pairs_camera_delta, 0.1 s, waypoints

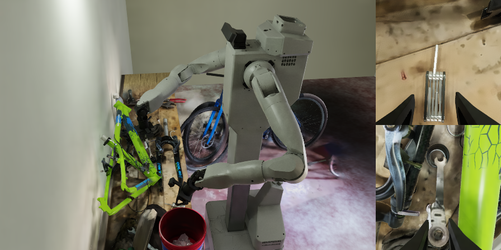R -250 81 1987, 8 79 60, -89 33 -32, 21. L -49 389 1700, -51 64 57, 22 -55 81, 45. Camera 1332, 0 -83 -56

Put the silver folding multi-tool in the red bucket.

R: position x=+5 y=+5 z=+10 rotation rx=-0.4 ry=+0.4 rz=+0.4 grip=-14 | L: position x=-5 y=+12 z=+8 rotation rx=-0.1 ry=+0.4 rz=+0.2 grip=+1
